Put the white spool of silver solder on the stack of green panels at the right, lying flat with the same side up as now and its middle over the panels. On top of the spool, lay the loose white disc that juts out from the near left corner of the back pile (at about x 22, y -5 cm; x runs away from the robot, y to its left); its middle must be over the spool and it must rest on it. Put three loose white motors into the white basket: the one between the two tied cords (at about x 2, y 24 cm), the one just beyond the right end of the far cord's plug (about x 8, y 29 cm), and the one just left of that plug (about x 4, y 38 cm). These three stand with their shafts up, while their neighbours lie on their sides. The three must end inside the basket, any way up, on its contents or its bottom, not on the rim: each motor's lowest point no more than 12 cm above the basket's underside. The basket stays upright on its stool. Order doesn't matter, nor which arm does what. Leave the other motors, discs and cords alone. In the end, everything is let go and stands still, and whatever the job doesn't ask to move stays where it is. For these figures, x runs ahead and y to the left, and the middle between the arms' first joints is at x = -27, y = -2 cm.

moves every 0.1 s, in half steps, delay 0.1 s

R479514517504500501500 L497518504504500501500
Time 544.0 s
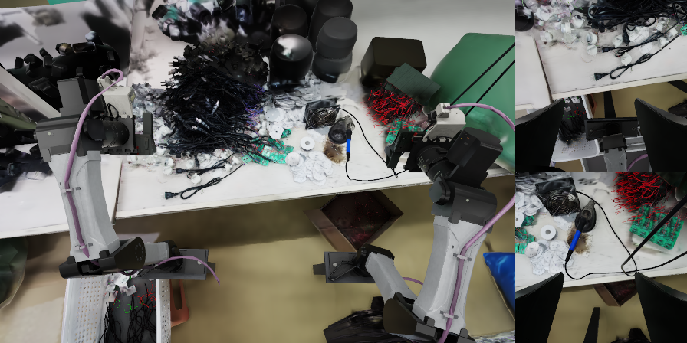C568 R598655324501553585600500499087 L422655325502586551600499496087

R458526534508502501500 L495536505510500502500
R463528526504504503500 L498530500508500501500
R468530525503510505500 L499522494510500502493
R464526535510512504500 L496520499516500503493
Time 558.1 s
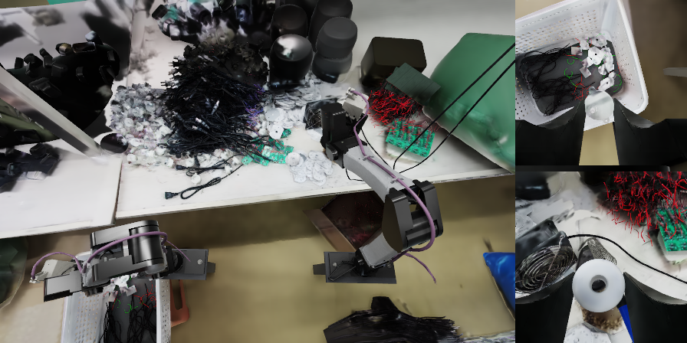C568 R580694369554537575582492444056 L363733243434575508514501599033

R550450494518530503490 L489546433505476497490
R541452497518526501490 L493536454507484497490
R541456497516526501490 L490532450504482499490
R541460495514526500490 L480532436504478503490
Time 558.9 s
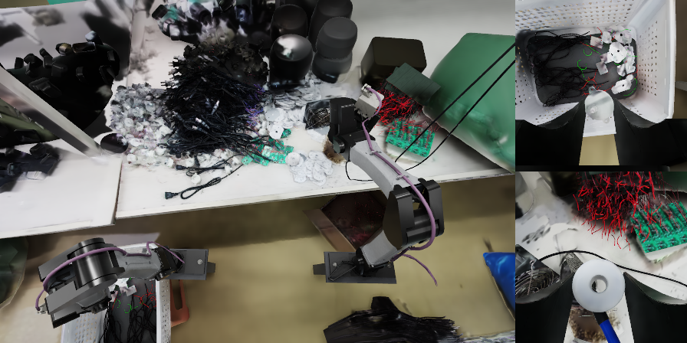C568 R590691368567536565572494430056 L362746226436577495493500600033

R547468496514530498490 L473544415502468502490
R539468494514526498490 L480534436502474502490
R539468494514526498490 L482538438502474502490
R541468495515528496490 L480544434501472504490
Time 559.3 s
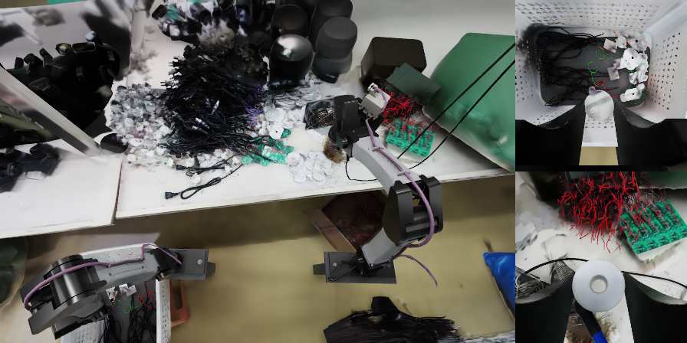C568 R596692368572537559565493424056 L359753217437577488481500598033

R547470496515530496490 L482558424502468502490
R539470494513526496490 L489544442504474501490
R539470494513526496490 L491548446504476501490
R541470497515526496490 L485554441501474504490
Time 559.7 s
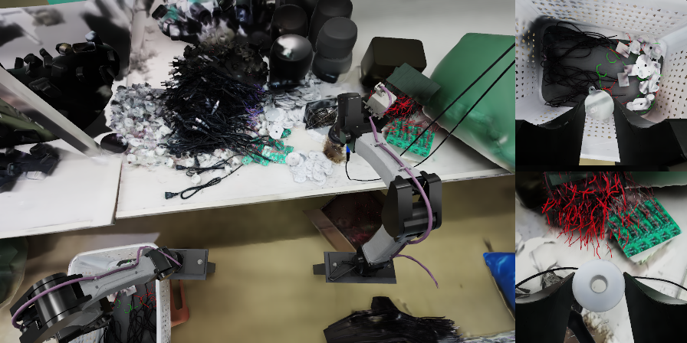C568 R601692367577537552558493419056 L358761209439577481470500595033

R547470496515530496490 L486570435501470504490
R539470494513526494490 L496556453502476500490
R539472496515526494490 L497560455502476500490
R539474498515526494490 L494564452499476504490
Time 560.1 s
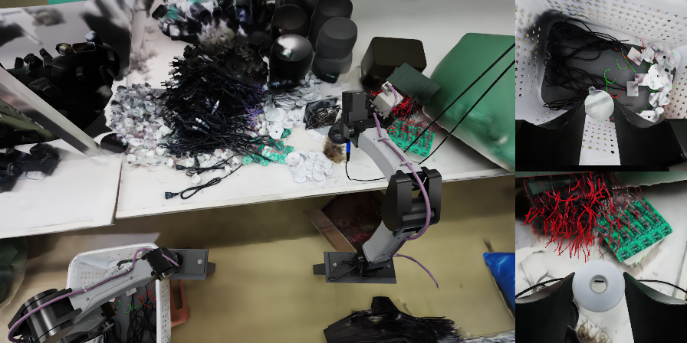C568 R606693367581537545551493414056 L357770202441577475460500592033

R547478497513530494490 L494582448501472504490
R539476496513526492490 L504566462504478501490
R537476498515526492490 L505566466502478502490
R539474496515526492490 L500570465499478504490
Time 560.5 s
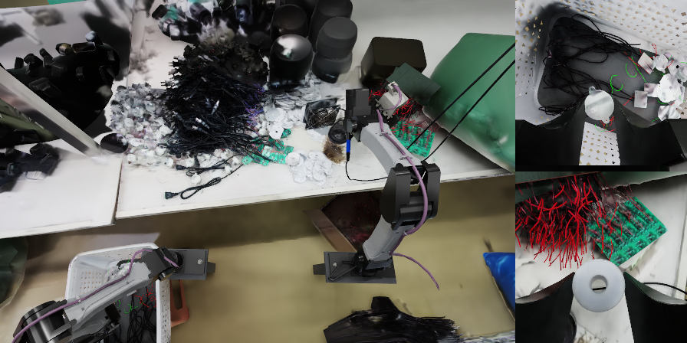C568 R611695368585537538543493410056 L356781197443576470453500588033

R547478499516530490490 L501588466501476504490
R539476496514526490490 L510572477504480501490
R539480498514524490490 L510570475502480502490
R540482500514526490490 L503574470499480504490
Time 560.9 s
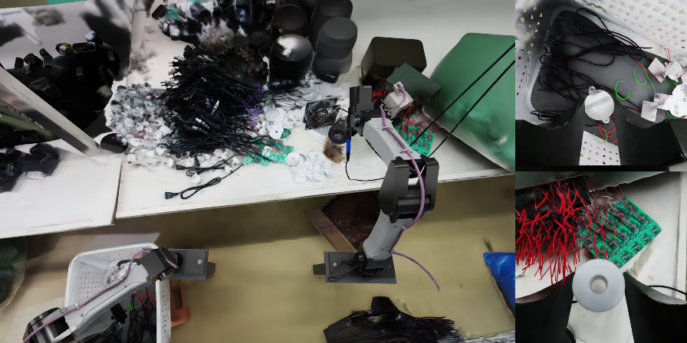C568 R616698368588537530535493406056 L356792195445576465446500584033

R546486501514528490490 L505590470499480504490
R538482500514524488490 L513572482502482500490
R536482500514524488490 L513570482502482502490
R532478501514522488490 L506566475499482504490
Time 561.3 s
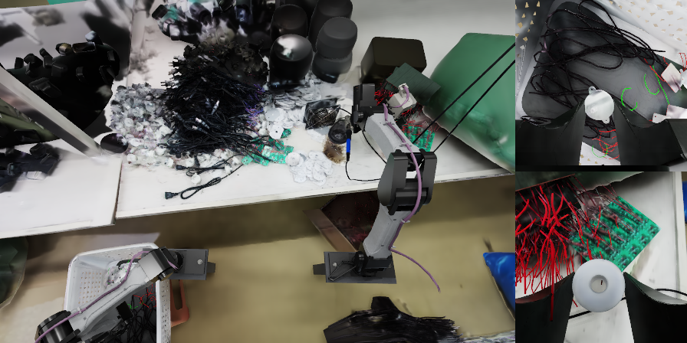C568 R622701368590538522526492404056 L356804193447576462442500581033

R534478503514522488490 L506570475499482504490
R532478501512520486490 L515566482502482502490
R526474500512518486490 L513550484502484502490
R526474500512518486490 L509540483499486504490
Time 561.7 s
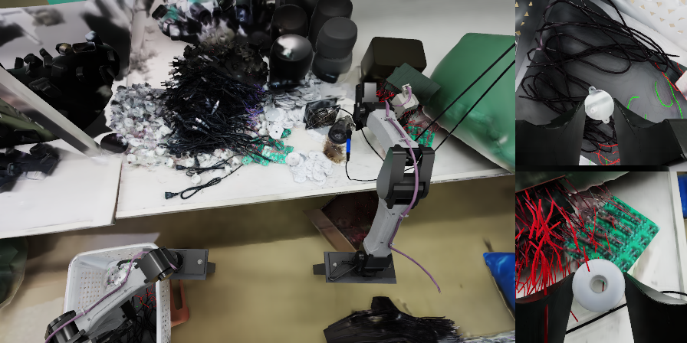C568 R625704369591538516520493402056 L356813191449575459437500578033

R526472500512516486490 L507534483499486504490
R528472501512516486490 L510534487500488502490
R525472498510516485490 L512534490502488502490
R523472498510514485490 L512532490502490502490
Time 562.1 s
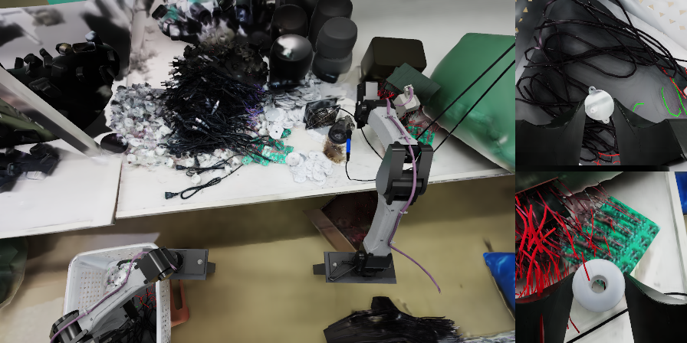C568 R628706370592538511515493401056 L356817189449575457435500576033

R522472500512514486490 L512532490502490502490
R522472500510514485490 L512532490502490502490
R520470499508512485490 L513528492502490500490
R516468499510510485490 L513522494502490500490
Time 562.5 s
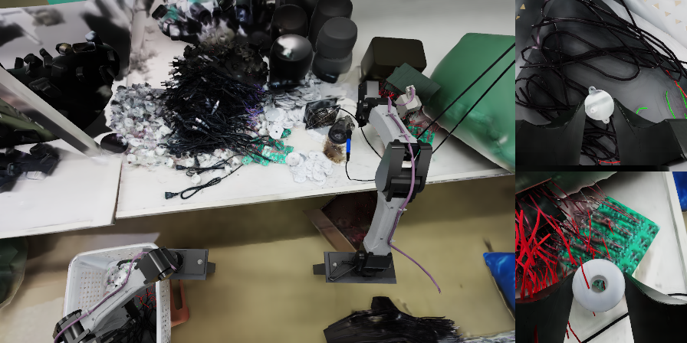C568 R629707370592538508511494401056 L356820189450574456434500575033

R512464498508508485490 L513518494502492500490
R513462496508508485490 L513518494502492500490
R513464496508508485490 L513518496502492500490
R513466496507508485490 L515518496502492500490
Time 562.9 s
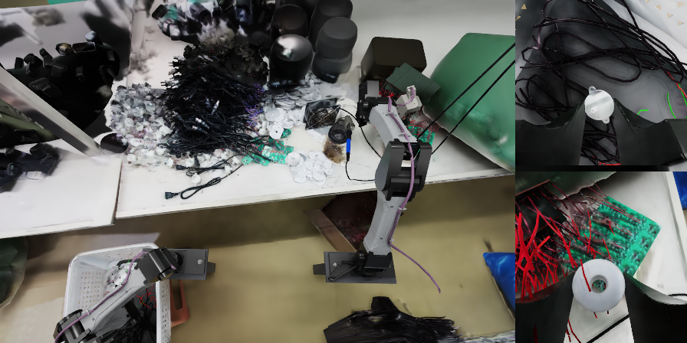C568 R630707370592538508510495401056 L355820188450574455433500574033

R511468498507506485490 L514516498502494500490
R509474497506504489490 L509508497500496500518
R505484497503502492490 L501502496500498502518
R502490498 L495496495498500502516
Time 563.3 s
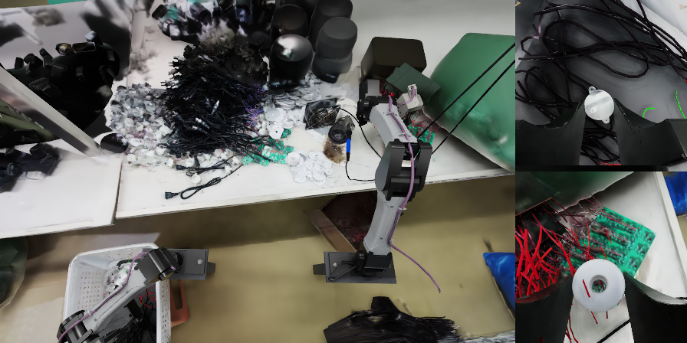C568 R631704370594533506508497400056 L358823188452575455431500572041

R500494498 L496498497
R498496498
R498498498
R498498498
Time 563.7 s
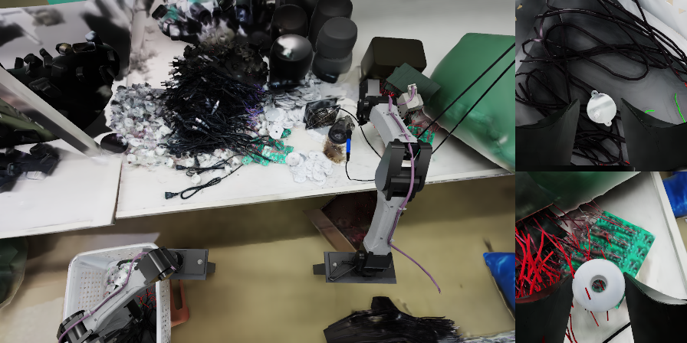C568 R631703370595531506507497400056 L357822188451574454431499572050

R499498496
R499500496
R498498498
R498494498
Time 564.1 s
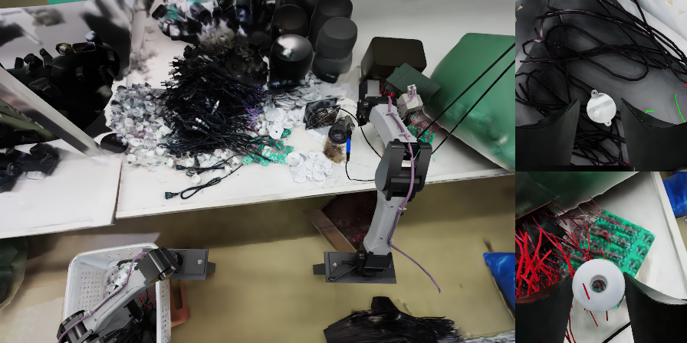C568 R631704370595531506507497400056 L357822188451574454431499572050

R498494500
R498494500
R498492500
R498494500
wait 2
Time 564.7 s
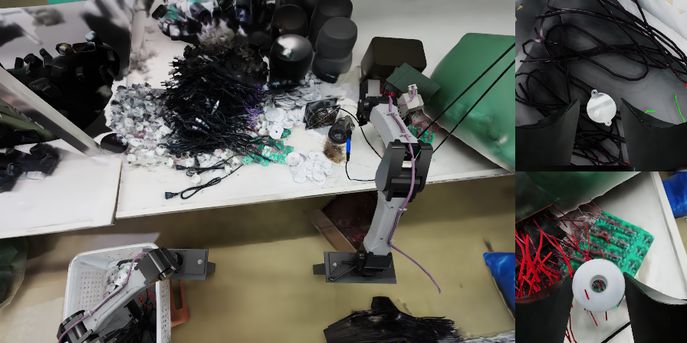C568 R631703370595531506507498400056 L357822188451574454431500572050

R498504500
R498504500
R498504500
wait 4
R527514498498508500490 L499470504500504500500
R551524496498518500490 L499440508502508500500
R553524498500518500490 L495438507502508500500
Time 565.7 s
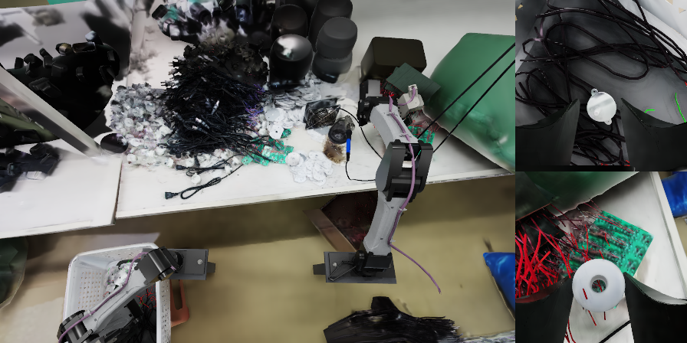C568 R632703369595532504506496400056 L359822189452575455431500573050

R553538509506518499490 L475414494497510506500
R545552507502516498490 L467398491497514508500
R541554509500514498490 L470396495499514506500
R531554507502512498490 L470394499499516506500
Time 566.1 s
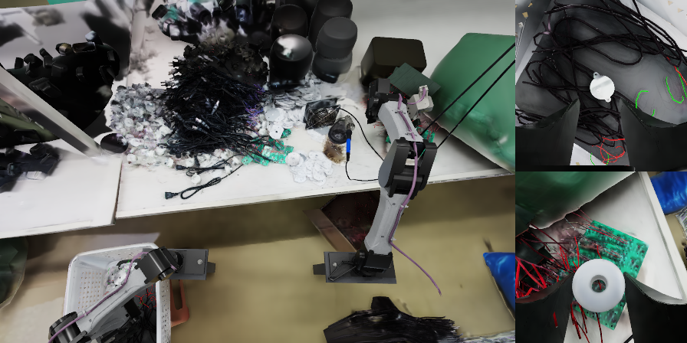C568 R640705368595532497498496400056 L360812191453576456433501575050

R521550507502508498490 L475394506501516506500
R513544510503506496490 L480400511501518504500
R509538509 L478398511501518504500
R509536509 L480394513501518504500
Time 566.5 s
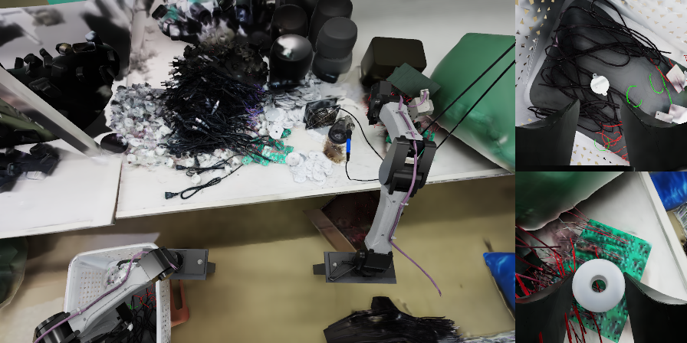C568 R642709367594532494495496400056 L359798191450577459438501578050

R509530508 L480396513501518506500
R509528508 L479396517501520506500
R509528508 L482398523501520506500
R509528508 L484402526501520506500
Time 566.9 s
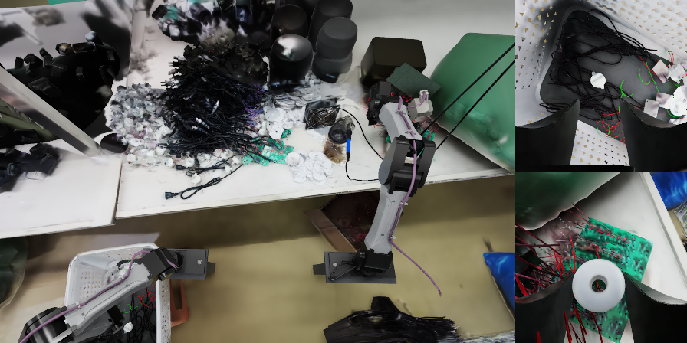C568 R642710368594532494495497400056 L359784193448577463443501582050

R507522505 L483400532501522506500
R508508503 L484400538501526506500
R506498503 L485404540501526506500
R504498503 L486406546501528506500
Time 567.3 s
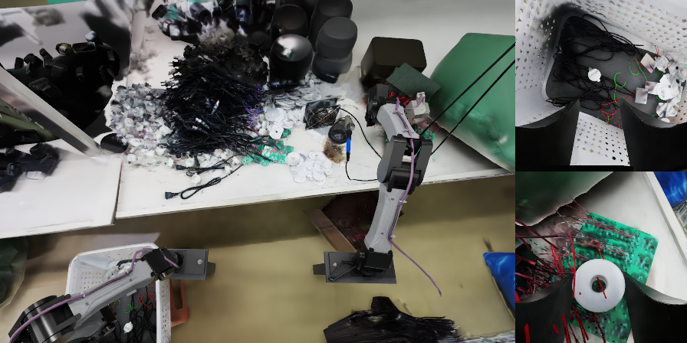C568 R643713368595532493494496400056 L358771196446578468450501587050

L489408553501528506500
L491414555501528506500
R500498500500500500518 L492416560501530508500
R500498500500500502518 L497418566501530506500
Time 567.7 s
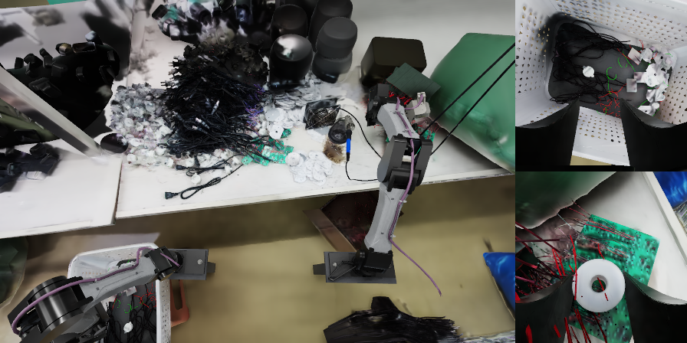C568 R643713369595531493493497400057 L358758202442578474460501592050

R500498500500500502516 L499424567503530507500
R496506497 L497426570503532509500
R497510495 L500430577503532509500
R497510495 L503436580503532507500
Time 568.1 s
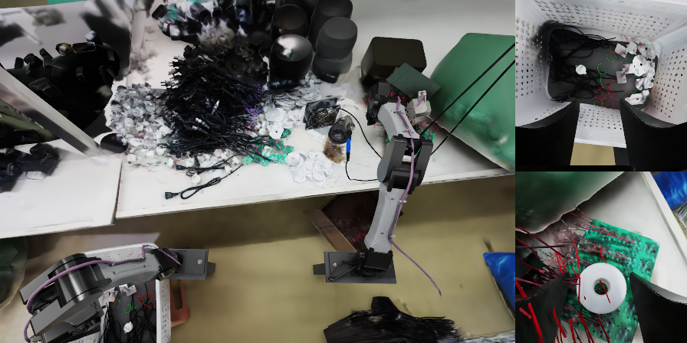C568 R644711369595529493493498400073 L359747211439577482472500596050

R492474497498492500500 L507434592503536507500
R490436498497486495500 L511430605503540507500
R465418490492476497500 L511434605503542507500
R441400486494470497500 L509440595503538509500
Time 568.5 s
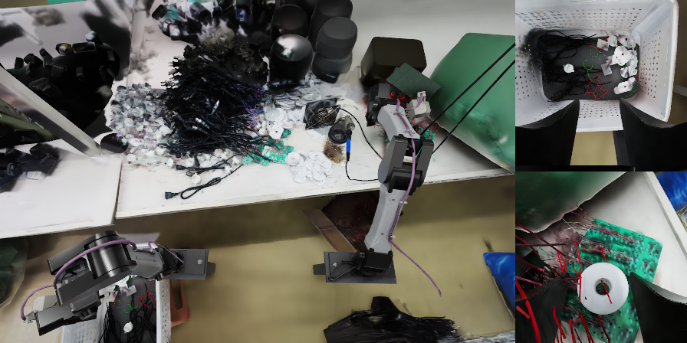C568 R644710369596529495495500400073 L360737224437577493490500599050

R424406484492466499500 L512450587503534507500
R407430487488462502500 L516456588505532505500
R405452487485460504500 L516456588505532505500
R407462487487460506500 L516456586505532505500
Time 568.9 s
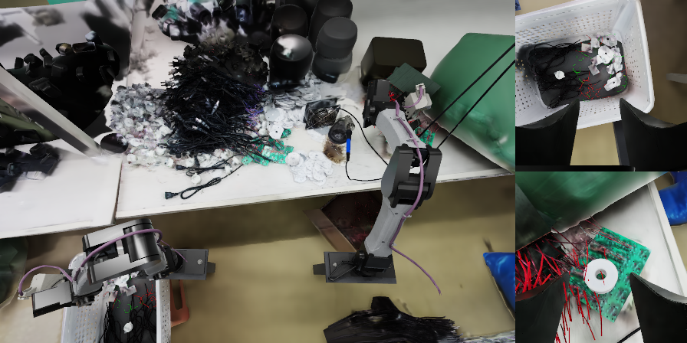C568 R634697368596527510510502401073 L362728237436577504507501600050

R409464487489460506500 L516454588505532505500
R409464489491460505500 L514450587505532507500
R414468490493460505500 L509448581505530507500
R414476492491460505500 L510444579505528509500
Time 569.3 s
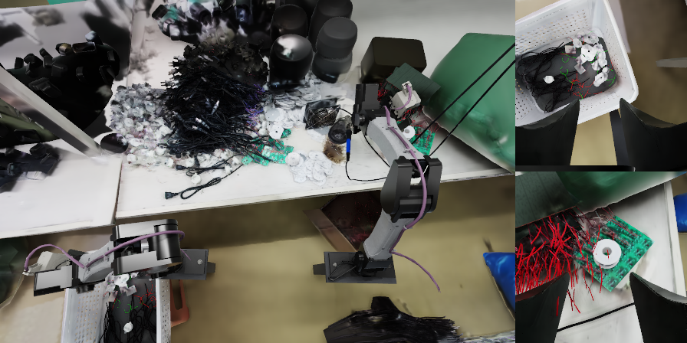C568 R621692368592528526528500404073 L366723250438577515523500597050

R416480492491458503500 L509440581507528509500
R418482495491460503500 L510440577506526511500
R418486493491458503500 L516442576507526509500
R417488497493458503500 L524446577507526507500
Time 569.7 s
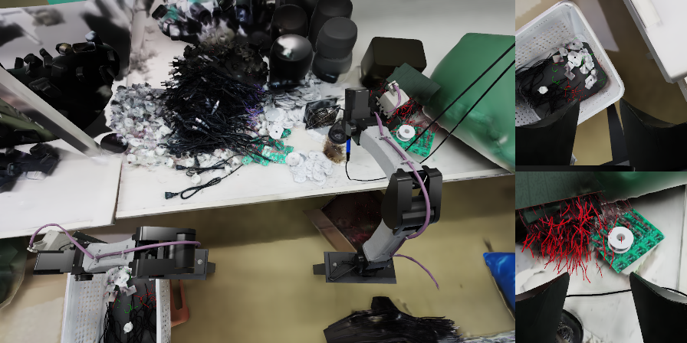C568 R609689368586530542544499410073 L369717262441576526540500592050

R422490495492458501500 L525450573507524507500
R421492497492458501496 L529452572509522508500
R421494497492456501500 L537454573509522508500
R424496496494458501500 L539458569509520506500
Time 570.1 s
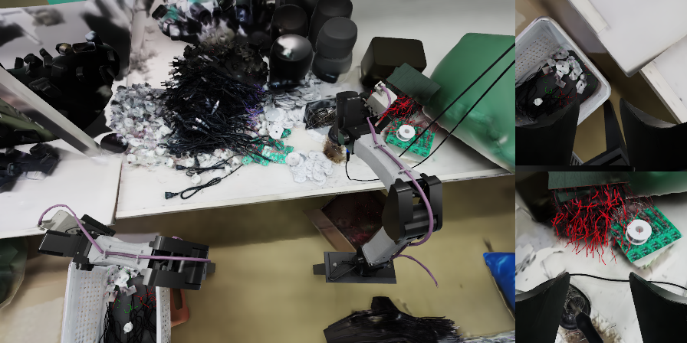C568 R598688369577531556559499419071 L374712274445575537555499584050

R421496497494456499500 L544462566509518506500
R419496497494456499500 L550466565509518506500
R421498497494456499500 L551470559510516504500
R421498497496456499500 L556478556512514502500
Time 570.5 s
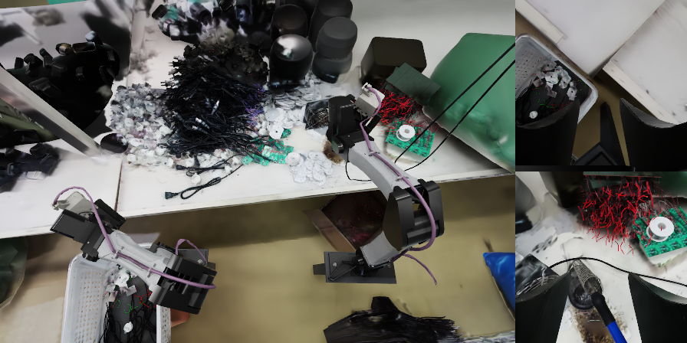C568 R587688370566531569572499431070 L382708286450573547567498574050

R419496497496454499500 L562486553510514500500
R420496495496456499500 L565492549510512500500
R414496494496454499494 L570502544509512497500
R410496495496454499494 L573512538507510495500
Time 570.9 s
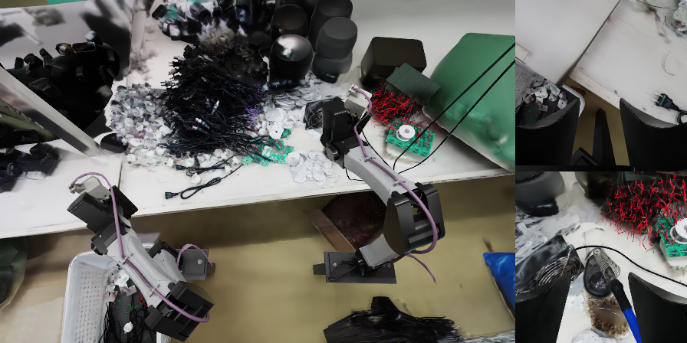C568 R577688371553532579583499445069 L392704297455568558577497563050

R412496496498454500500 L570518534505508495500
R406496495500460500500 L564518531505506495500
R400500494500466502500 L562518530507504495500
R391502495500468502500 L562514532509504497500
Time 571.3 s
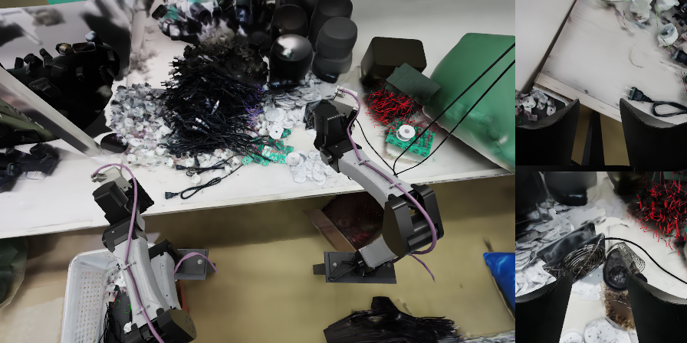C568 R565688371538532586591499460064 L404705305463567565585495553050

R417500499500476502500 L542512519507498497500
R416504507501486504500 L538514518505498497500
R409502510503496509500 L545516523505502497500
R397504508505502509500 L560520530505508497500
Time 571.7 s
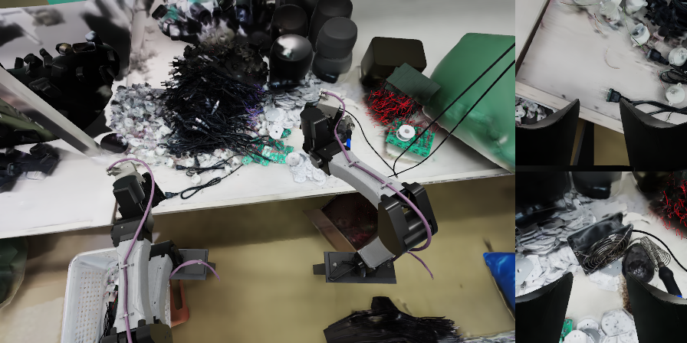C568 R553689371531533589595499468064 L413705311468564570588493547050

R425502502507504509500 L542520517
R433504503509512509500 L540518517502502498500
R430508505509520509500 L545516523504504499500
R414512506510524512500 L558518530505508497500
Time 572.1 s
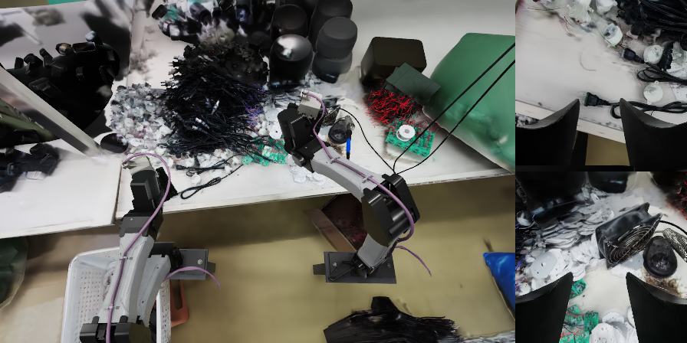C568 R540691372532533589594502465064 L422706317474562574591492540050

R433510501510518512500 L538520516
R444520505512516512500 L536518514500504498500
R450530510511514510500 L541516521502506498500
R449542512509512508500 L549514524504510499500
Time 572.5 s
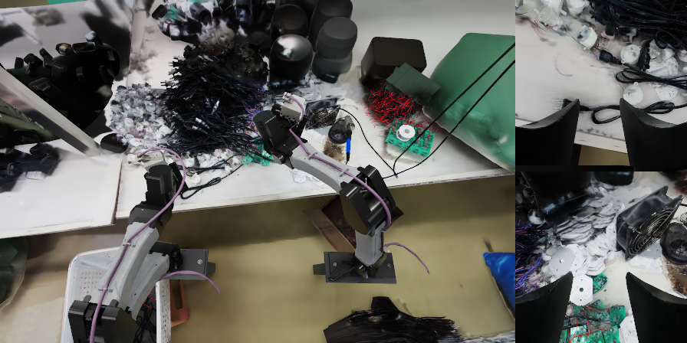C568 R530695373539532586590506457064 L430708322479561576594491533050

R451544504505508505500 L540512517502506498500
R459536501506504503500 L532508513502504498500
R469524505505502505500 L526504512504502499500
R475522504506500503500 L522500512505502497500
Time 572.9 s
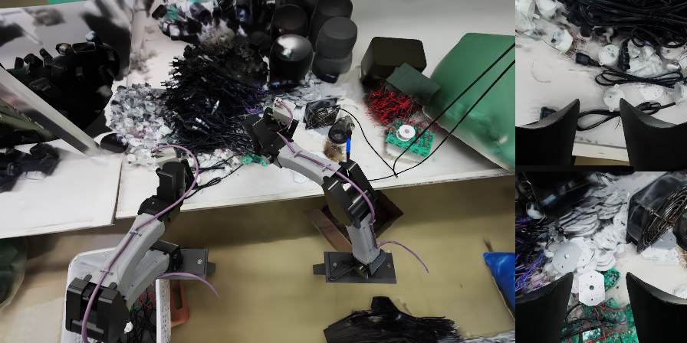C568 R524703375543531585588507453064 L437711326483561578596491527050

R475520504 L518498511505502497500
R475518502 L515496508
R476518500 L515494508505502497500
R474516500 L515492508505502497500
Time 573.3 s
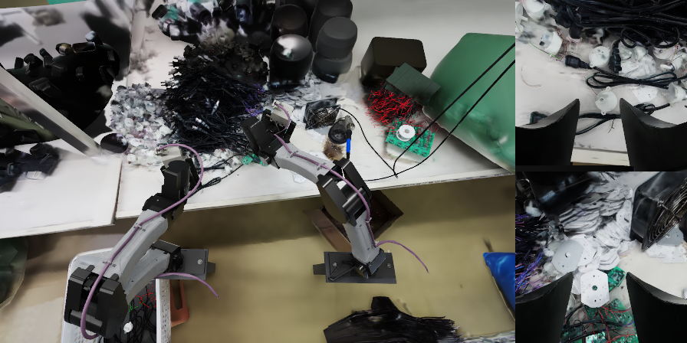C568 R523707376543530585588508452064 L440712328485561578596491525050

R474514500 L517492509505502497500
R474514500 L517492509
R478510500 L513488508505500497500
R480504499 L509484508507500497500
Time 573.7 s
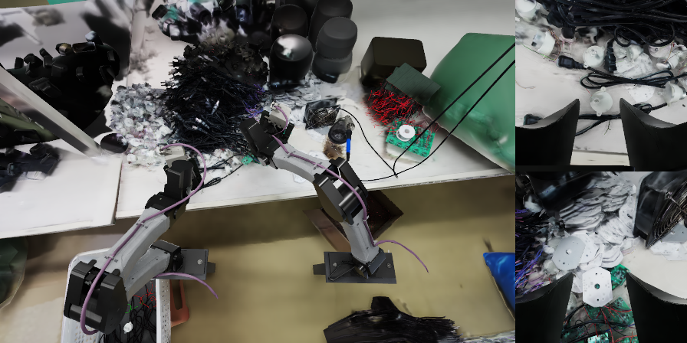C568 R522709376543530585588508452064 L442713328487561578597491523050

R482500497 L507482507507500497500
R482498497 L505482507507498497500
R482498497 L505484505507498497500
R482498497 L505484505507498497500
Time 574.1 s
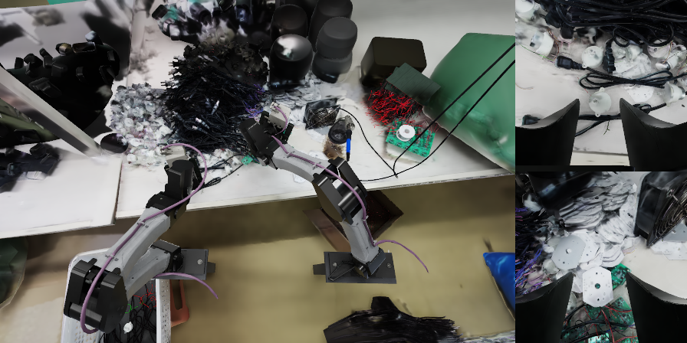C568 R522710376543530585588508452064 L442713329487561578597491523050

R484500497 L505484505505498497500
R490502498 L503484507
R496502499 L501486504
L500494500
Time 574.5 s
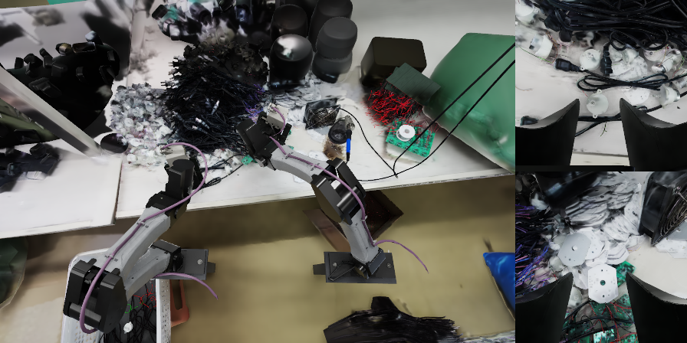C568 R520709376542530586588509454064 L443711330487559580597490524050

hold
hold
hold
hold
hold
